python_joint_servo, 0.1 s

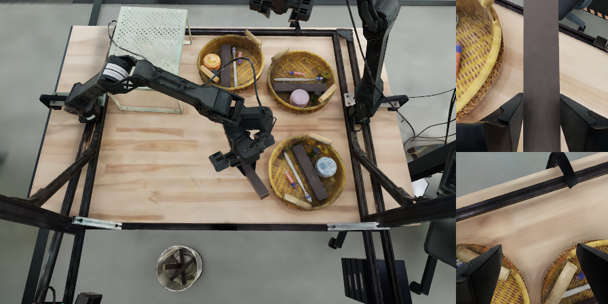R joints -36 113 105 -77 20 70, 281 -178 169, 32 -13 -94, -30 -95 3, 63. L joints -14 137 114 -38 30 40, -215 -71 83, -58 -30 -76, -48 88 2, 27. Camera -438 -11 854, 34 0 -94, 0 -100 0
right.servo_j([-0.631, 1.980, 1.828, -1.338, 0.344, 1.214])
right.gripper.move(0.063)
left.servo_j([-0.237, 2.399, 1.993, -0.668, 0.517, 0.697])
left.gripper.move(0.027)

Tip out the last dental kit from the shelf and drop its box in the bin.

left.servo_j([-0.271, 2.424, 2.067, -0.724, 0.470, 0.673])
left.gripper.move(0.022)
